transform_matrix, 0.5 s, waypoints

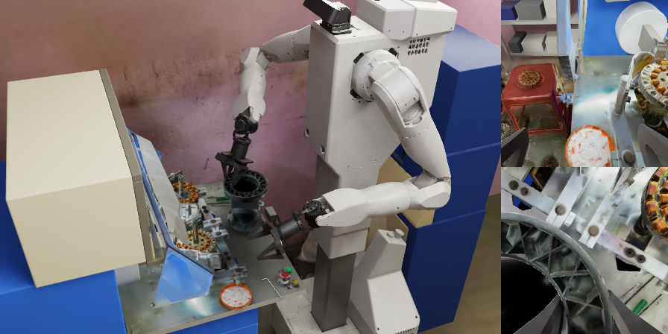R 404 -120 205, 37 20 -91, 52 -86 2, 35. L 447 251 213, 93 0 -37, 0 -100 0, 90. Camera 895 1433 1374, -28 -78 -56, -94 34 0
right matrix: 0.772 0.516 0.370 0.404 0.477 -0.856 0.199 -0.120 0.420 0.023 -0.907 0.205; gripper: 0.035
left matrix: 0.366 -0.004 0.930 0.447 -0.003 -1.000 -0.003 0.251 0.930 -0.001 -0.366 0.213; gripper: 0.090

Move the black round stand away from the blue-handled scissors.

right matrix: 0.765 0.526 0.371 0.406 0.475 -0.850 0.227 -0.069 0.434 0.003 -0.901 0.187; gripper: 0.018
left matrix: 0.366 -0.003 0.930 0.448 -0.003 -1.000 -0.003 0.252 0.930 -0.002 -0.366 0.215; gripper: 0.089
